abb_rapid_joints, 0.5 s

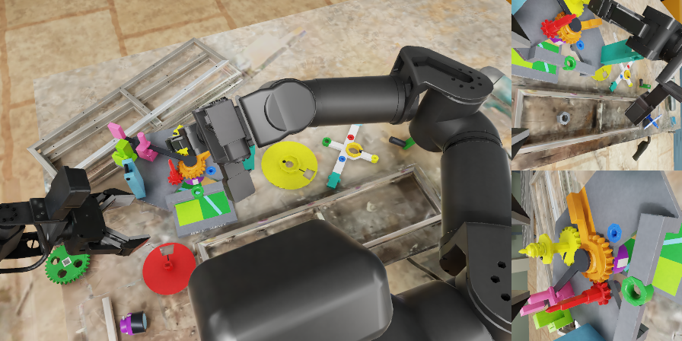R joints -88 -35 84 -112 47 -19 68, 492 11 251, 63 26 -73, -27 96 12, 65. L joints 39 96 37 -134 63 22 -39, 342 145 255, 10 -78 -62, -99 -9 -4, 77. Camera 12 44 877, 48 -18 -86, -35 -94 0
T_ROB_R: MoveAbsJ [-87.6,-35.4,83.8,-112.4,47.4,-19.4,67.6], vmax, fine, tool0;
T_ROB_R: g_MoveTo 64.7;
T_ROB_L: MoveAbsJ [38.5,96.1,36.8,-134.0,63.1,22.1,-39.1], vmax, fine, tool0;
T_ROB_L: g_MoveTo 77.3;

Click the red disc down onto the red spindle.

T_ROB_R: MoveAbsJ [-86.0,-37.3,78.2,-115.3,35.4,-9.9,73.7], vmax, fine, tool0;
T_ROB_R: g_MoveTo 75.5;
T_ROB_L: MoveAbsJ [51.5,107.8,32.7,-122.8,52.5,0.5,-44.7], vmax, fine, tool0;
T_ROB_L: g_MoveTo 63.3;
